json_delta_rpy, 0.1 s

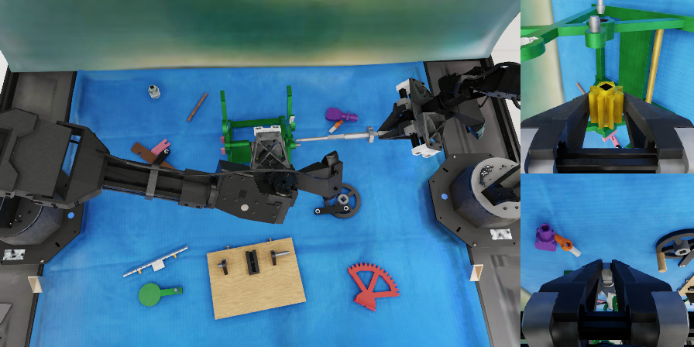R 138 -277 86, -2 51 -86, -100 -4 0, 8. L 89 -18 114, 72 4 -70, -70 -3 -72, 27. Camera -207 3 771, 36 -1 -93, -3 -100 0

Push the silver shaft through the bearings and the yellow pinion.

{"right": {"position": {"x": -0.2, "y": 1.6, "z": 0.1}, "grip": 0.00}, "left": {"position": {"x": 8.0, "y": 0.7, "z": -6.3}, "grip": 0.23}}
